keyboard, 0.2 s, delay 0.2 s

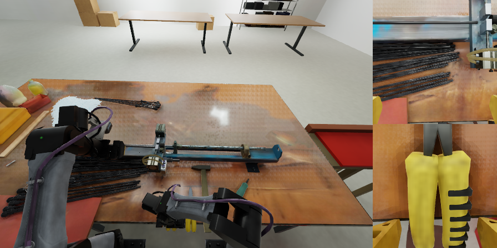R -44 783 149, 2 100 0, 100 -2 -1, 66. L -288 480 322, 2 87 49, 100 -2 -2, 93. Camera 799, 2 72 70, 100 -3 0

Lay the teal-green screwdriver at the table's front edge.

R> d5 r45 w5 e1 j1 x1
